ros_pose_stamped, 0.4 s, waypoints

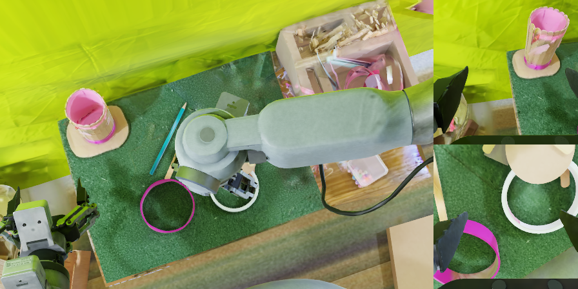R 371 -45 39, 3 -3 -100, -65 -76 0, 87. L 429 212 158, 83 -11 -55, -14 -99 -1, 92. Camera 171 21 1087, 24 -8 -97, -33 -95 0
right_pose: {position: {x: 0.3707, y: -0.0447, z: 0.0388}, orientation: {x: 0.937, y: -0.348, z: 0.019, w: 0.007}}
right_gripper: {position: 0.0871}
left_pose: {position: {x: 0.4289, y: 0.2115, z: 0.1578}, orientation: {x: 0.877, y: -0.064, z: 0.476, w: 0.030}}
left_gripper: {position: 0.0922}

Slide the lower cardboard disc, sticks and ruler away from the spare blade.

right_pose: {position: {x: 0.3968, y: -0.0817, z: 0.0381}, orientation: {x: 0.914, y: -0.407, z: 0.009, w: 0.002}}
right_gripper: {position: 0.0881}
